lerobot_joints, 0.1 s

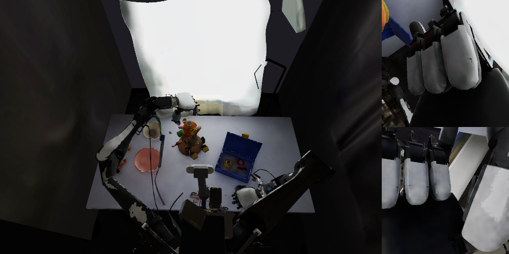R joints -82 -41 47 -69 66 -91, 182 -223 59, 0 -1 -100, 38 -93 1, 37, tips 33 106 76, 35 43 80, 22 77 10, 38 76 -3, 52 74 -17. L joints -7 -72 89 -45 44 120, 520 74 259, -38 -29 -88, 58 -82 2, 81, tips 28 -122 77, 29 -15 81, 21 -71 12, 36 -70 -1, 51 -70 -13. Camera -127 9 1200, 53 3 -85, 4 -100 -2
{"right_j1.pos": -81.8, "right_j2.pos": -41.3, "right_j3.pos": 47.0, "right_j4.pos": -69.5, "right_j5.pos": 66.3, "right_j6.pos": -90.8, "right_grip.pos": 39, "right_thumb_x.pos": 32.7, "right_thumb_y.pos": 105.9, "right_thumb_z.pos": 75.6, "right_index_x.pos": 35.2, "right_index_y.pos": 42.9, "right_index_z.pos": 80.3, "right_middle_x.pos": 22.3, "right_middle_y.pos": 77.3, "right_middle_z.pos": 9.7, "right_ring_x.pos": 38.3, "right_ring_y.pos": 75.7, "right_ring_z.pos": -3.0, "right_little_x.pos": 51.8, "right_little_y.pos": 74.1, "right_little_z.pos": -17.4, "left_j1.pos": -6.6, "left_j2.pos": -71.6, "left_j3.pos": 89.2, "left_j4.pos": -45.4, "left_j5.pos": 43.8, "left_j6.pos": 119.7, "left_grip.pos": 86, "left_thumb_x.pos": 27.9, "left_thumb_y.pos": -121.7, "left_thumb_z.pos": 77.1, "left_index_x.pos": 29.1, "left_index_y.pos": -14.9, "left_index_z.pos": 80.8, "left_middle_x.pos": 21.3, "left_middle_y.pos": -70.9, "left_middle_z.pos": 11.7, "left_ring_x.pos": 35.6, "left_ring_y.pos": -69.9, "left_ring_z.pos": -0.6, "left_little_x.pos": 51.1, "left_little_y.pos": -69.6, "left_little_z.pos": -12.6}

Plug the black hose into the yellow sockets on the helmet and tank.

{"right_j1.pos": -82.2, "right_j2.pos": -44.5, "right_j3.pos": 48.9, "right_j4.pos": -68.8, "right_j5.pos": 65.2, "right_j6.pos": -91.7, "right_grip.pos": 38, "right_thumb_x.pos": 32.8, "right_thumb_y.pos": 105.4, "right_thumb_z.pos": 75.5, "right_index_x.pos": 35.2, "right_index_y.pos": 43.1, "right_index_z.pos": 80.3, "right_middle_x.pos": 22.3, "right_middle_y.pos": 77.3, "right_middle_z.pos": 9.7, "right_ring_x.pos": 38.3, "right_ring_y.pos": 75.7, "right_ring_z.pos": -3.0, "right_little_x.pos": 51.8, "right_little_y.pos": 74.1, "right_little_z.pos": -17.4, "left_j1.pos": -6.6, "left_j2.pos": -71.6, "left_j3.pos": 89.2, "left_j4.pos": -45.4, "left_j5.pos": 43.8, "left_j6.pos": 119.7, "left_grip.pos": 92, "left_thumb_x.pos": 28.1, "left_thumb_y.pos": -120.8, "left_thumb_z.pos": 77.1, "left_index_x.pos": 29.3, "left_index_y.pos": -15.8, "left_index_z.pos": 80.8, "left_middle_x.pos": 21.3, "left_middle_y.pos": -70.9, "left_middle_z.pos": 11.7, "left_ring_x.pos": 35.5, "left_ring_y.pos": -69.9, "left_ring_z.pos": -0.6, "left_little_x.pos": 51.1, "left_little_y.pos": -69.6, "left_little_z.pos": -12.6}
